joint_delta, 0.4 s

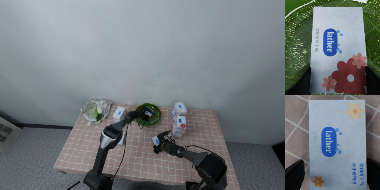R joints 42 98 -39 -27 15 40, 256 -89 25, 32 17 -93, 47 -88 0, 77. L joints -22 132 -94 -33 22 43, 501 33 40, 46 -38 -81, -65 -76 -1, 54. Camera -43 29 962, 65 4 -76, 7 -100 1

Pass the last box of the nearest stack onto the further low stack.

R500502502475495531439 L500513501487501511524
